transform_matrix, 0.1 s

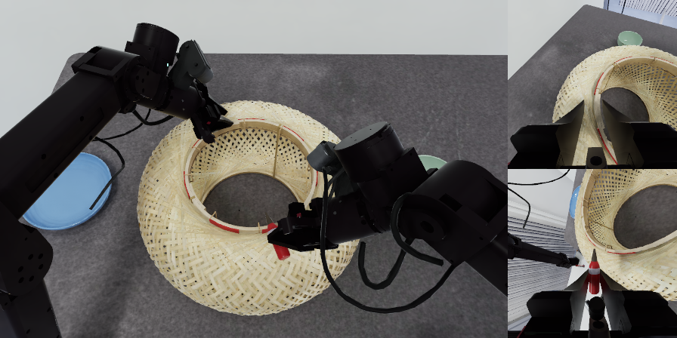R 181 -40 238, 4 72 -69, 28 -67 -68, 17. L 436 48 202, 26 -66 -70, -92 -39 2, 30. Camera 0 0 700, 54 -1 -84, -1 -100 1
right matrix: 0.958 0.284 0.044 0.181 0.168 -0.675 0.719 -0.040 0.234 -0.681 -0.694 0.238; gripper: 0.017
left matrix: 0.285 -0.922 0.261 0.436 -0.643 -0.386 -0.661 0.048 0.711 0.021 -0.703 0.202; gripper: 0.030

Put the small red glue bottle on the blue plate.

right matrix: 0.949 0.312 0.048 0.171 0.154 -0.589 0.793 -0.035 0.276 -0.745 -0.607 0.247; gripper: 0.000
left matrix: 0.318 -0.911 0.262 0.421 -0.613 -0.408 -0.676 0.061 0.723 0.055 -0.689 0.227
